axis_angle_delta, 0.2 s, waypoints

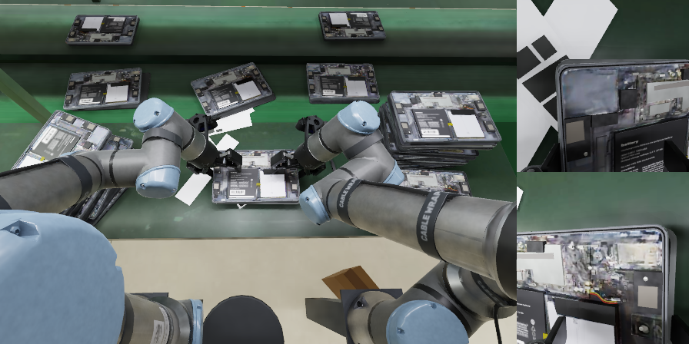R 401 -95 45, 0 41 -91, -2 -91 -41, 88. L 406 79 48, 0 -41 -91, -1 -91 41, 88. Camera 79 4 767, 41 -2 -91, -2 -100 2

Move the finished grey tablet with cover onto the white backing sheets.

right position: -1.1 2.0 0.4; rotation: 0.50 -0.29 -0.82 1.9
left position: -0.7 1.4 0.1; rotation: -0.21 0.00 -0.98 2.4
